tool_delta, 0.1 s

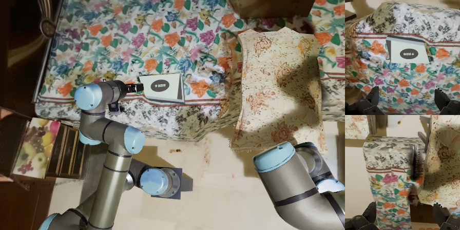R 585 835 339, 2 88 48, -100 -1 6, 88. L -389 825 410, 5 87 50, -100 1 7, 88. Camera 1372, -24 92 30, 97 25 0

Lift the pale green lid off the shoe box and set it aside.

L495501508499502495500
